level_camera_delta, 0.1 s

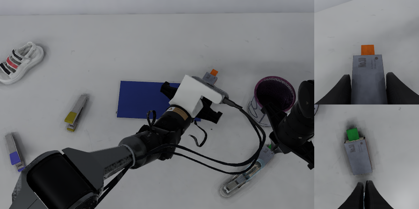R 247 772 279, -6 100 -2, 55 2 -84, 0. L 108 811 438, 49 41 77, 84 0 -54, 30. Camera 868, 0 90 44, 100 0 0

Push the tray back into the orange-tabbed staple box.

R498509497497499501500 L508486539501493499494
